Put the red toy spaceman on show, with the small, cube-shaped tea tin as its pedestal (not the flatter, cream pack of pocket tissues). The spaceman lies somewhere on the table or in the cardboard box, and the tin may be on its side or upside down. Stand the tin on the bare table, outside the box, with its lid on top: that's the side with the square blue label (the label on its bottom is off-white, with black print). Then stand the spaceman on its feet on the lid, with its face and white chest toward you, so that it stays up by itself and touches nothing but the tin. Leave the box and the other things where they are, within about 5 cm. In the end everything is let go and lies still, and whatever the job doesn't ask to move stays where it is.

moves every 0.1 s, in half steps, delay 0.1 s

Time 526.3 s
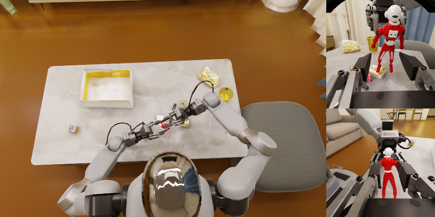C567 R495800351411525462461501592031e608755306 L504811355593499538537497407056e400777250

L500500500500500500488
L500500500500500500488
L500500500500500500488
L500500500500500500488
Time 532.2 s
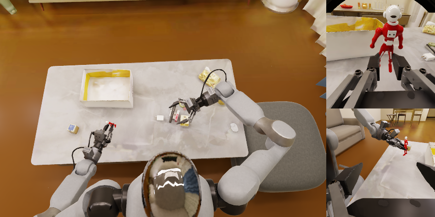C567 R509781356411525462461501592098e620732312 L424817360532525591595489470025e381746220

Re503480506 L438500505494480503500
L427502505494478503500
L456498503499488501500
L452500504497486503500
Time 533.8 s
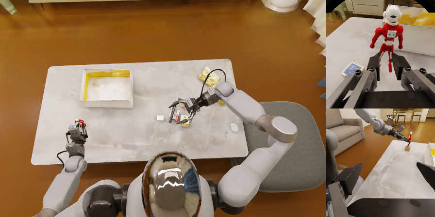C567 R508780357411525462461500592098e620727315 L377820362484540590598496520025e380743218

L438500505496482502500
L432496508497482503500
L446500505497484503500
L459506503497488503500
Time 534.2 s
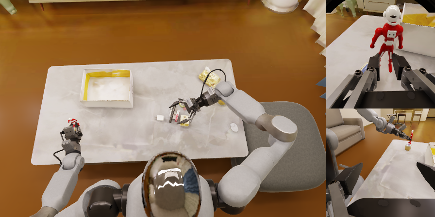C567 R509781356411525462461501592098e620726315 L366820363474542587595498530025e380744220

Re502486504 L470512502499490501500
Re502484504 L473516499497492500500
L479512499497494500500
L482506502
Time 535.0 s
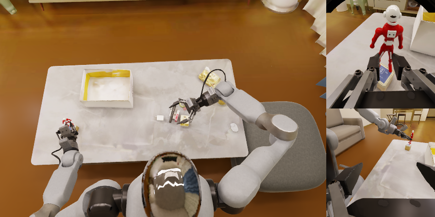C567 R509781356411525462461501592098e620724316 L356824363464544582592500540025e381748222

Re502488504 L490504502
Re502488504 L496502502
hold
hold
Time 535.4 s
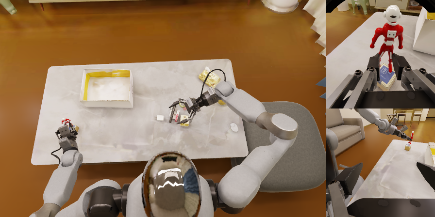C567 R509781357411525462461500592098e620723317 L355825363463544582591501541025e381749223

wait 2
L503508497499498499500
L505516494
L505516494
L501514496
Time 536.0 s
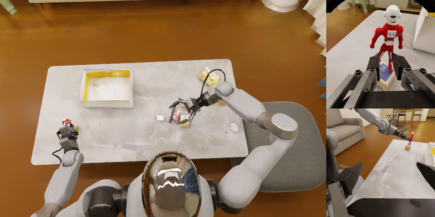C567 R509781356411525462461501592098e620723317 L356827362463545581591501541025e382750223

L499512499
L500514500
L499514501
L499508501
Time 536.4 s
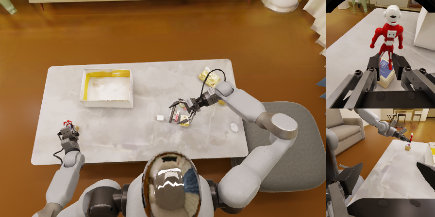C567 R509781356411525462461501592098e620723317 L356829362463545581591501542025e383751223

L500506497
L501506496
L501506496
L501506496
L501506496
L500504497
L500504497
L500504497
L500504497
L500504497
L500504497
L500504497
L500504497499500499540
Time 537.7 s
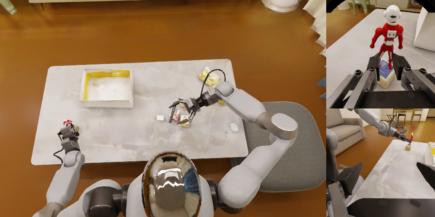C567 R509781356411525462461501592098e620723317 L356829363463544581591501542025e383752223

L500504497499500499540
L499496501500500500540
L499488507501500501540
L497486509503500503533
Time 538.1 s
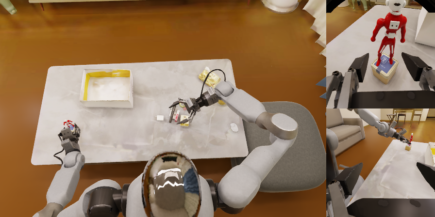C567 R509781356411525462461501592098e620723317 L356832361463547580591501542071e383752223

L499484510504500501521
L500484511503500500507
L500484511
L500484511
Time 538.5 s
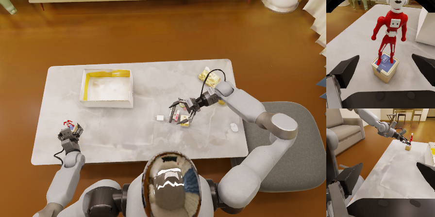C567 R509781356411525462461501592098e620723317 L356832361463547580591501542098e383752223

L498482511
L498482511
L503476503
L507472493
L515464478
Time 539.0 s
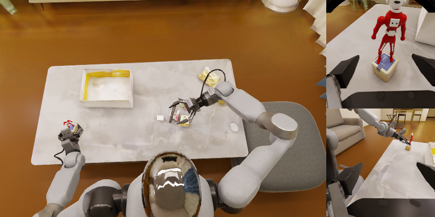C567 R509781356411525462461501592098e620723317 L356832359462548580591501542098e383751222

L517460473
L515466487
L512468493
L508468491
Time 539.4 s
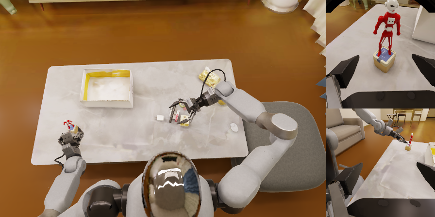C567 R509781356411525462461501592098e620723317 L359828353462548580591501542098e382746217

L511470491
L510472495
L507472498
L506474500
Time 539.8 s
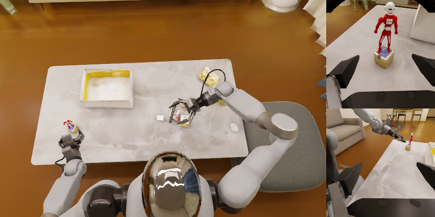C567 R509781356411525462461501592098e620723317 L361826349462548580591501542098e382743214

L504476501
L504476501
L504476501
L504478507
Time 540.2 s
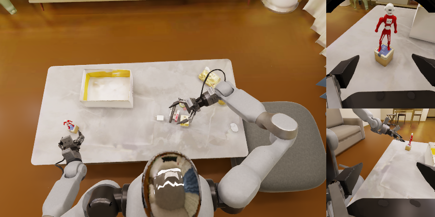C567 R509781356411525462461501592098e620723317 L362825347462548580591501542098e382741212

L500480511
L499482513
L499482513
L500482511
L500482511
L499482513
L499482513
L499482513
L498484511
L499484513
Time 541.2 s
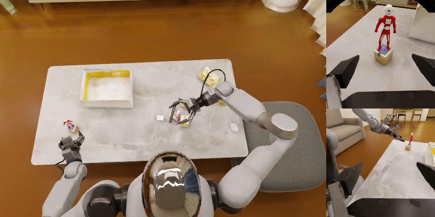C567 R509781356411525462461501592098e620723317 L362824347463547580591501542098e382740212

L499486510
L499488510
L500488508
L500488508
L500488508
L499490507
L499490507
L500492506
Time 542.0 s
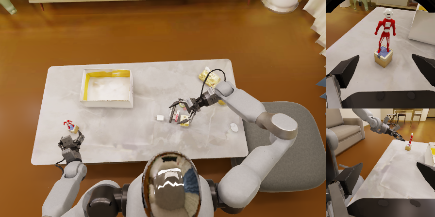C567 R509781356411525462461501592098e620723317 L362823347462547580591501542098e382740212

L500492506
L500492506
L500492506
L500492506
L499494504
L499498501
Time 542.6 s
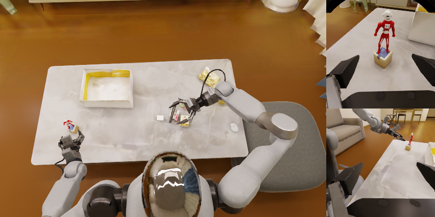C567 R509781356411525462461501592098e620723317 L362823348463546580591501542098e382740212

L499498501
hold
hold
hold
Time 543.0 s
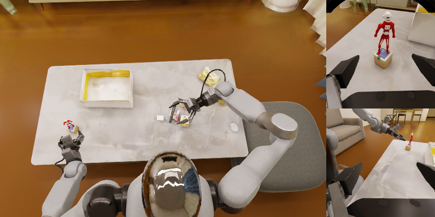C567 R509781356411525462461501592098e620723317 L362822348462546580591501542098e382740212

hold
hold
hold
hold
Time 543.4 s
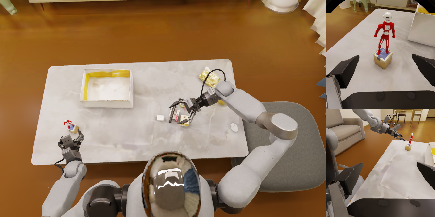C567 R509781356411525462461501592098e620723317 L362822348463546581591501542098e382740212

hold
hold
hold
hold
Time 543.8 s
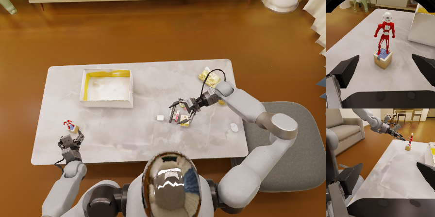C567 R509781356411525462461501592098e620723317 L362822348463546581591501542098e382740212

done
